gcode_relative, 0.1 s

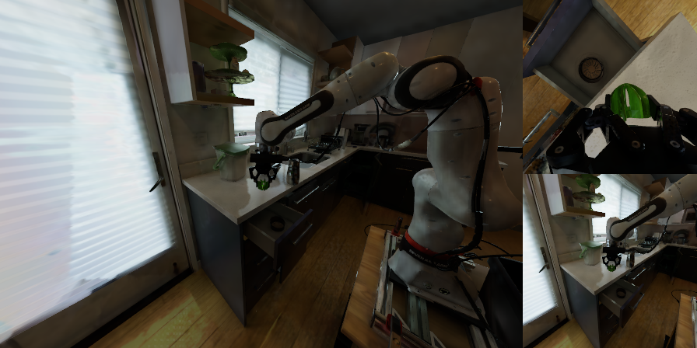R 607 156 94, -1 3 -100, 74 67 2, 57. Camera 159 659 413, 63 -69 -36, -74 -68 1

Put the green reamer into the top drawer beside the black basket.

G91 G1 X0.0 Y0.0 Z0.0 A0.0 B0.0 C0.0 S17.3
